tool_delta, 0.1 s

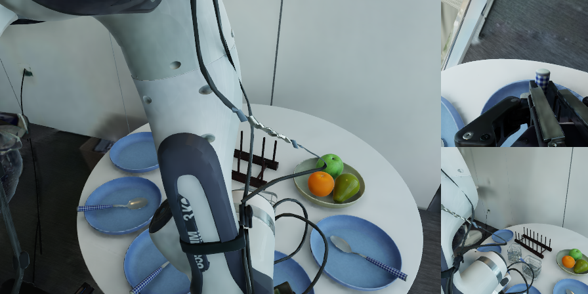R 103 651 289, 54 83 -12, -83 51 -21, 14. Camera 710, 0 60 80, 100 0 0

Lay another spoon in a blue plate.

R500499498500500500486
